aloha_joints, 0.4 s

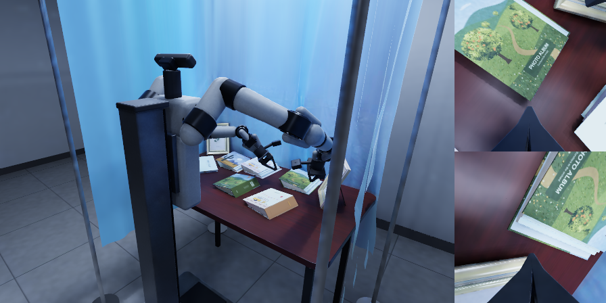R joints -42 64 -51 -79 -25 -31 -41, 477 -336 76, 27 26 -93, 78 50 37, 0. L joints -32 11 -51 -92 44 50 -1, 463 -151 87, 26 -65 -71, -81 -55 20, 0. Camera -636 -760 626, 72 60 -34, 64 -77 0
[-0.551, 0.195, -0.894, -1.609, 0.772, 0.874, -0.021, 0.00, -0.742, 1.118, -0.886, -1.385, -0.441, -0.536, -0.716, 0.00]

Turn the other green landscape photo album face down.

[-0.564, 0.183, -0.875, -1.590, 0.763, 0.869, -0.016, 0.00, -0.743, 1.092, -0.878, -1.377, -0.435, -0.471, -0.727, 0.00]
